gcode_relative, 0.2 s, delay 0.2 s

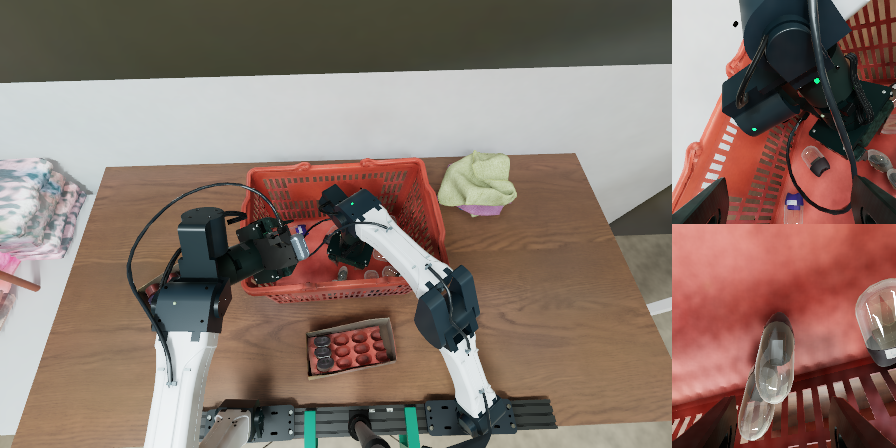R 351 17 106, -10 8 -99, -34 -94 -4, 45. L 314 127 346, 57 -66 -49, -81 -33 -49, 60. Camera 46 59 916, 46 -2 -89, -3 -100 0

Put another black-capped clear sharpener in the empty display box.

T1 G91 G1 X-2.4 Y2.7 Z-14.1 A0.2 B2.4 C0.3 S45.1
T2 G91 G1 X0.0 Y0.0 Z0.0 A0.0 B0.0 C0.0 S60.3
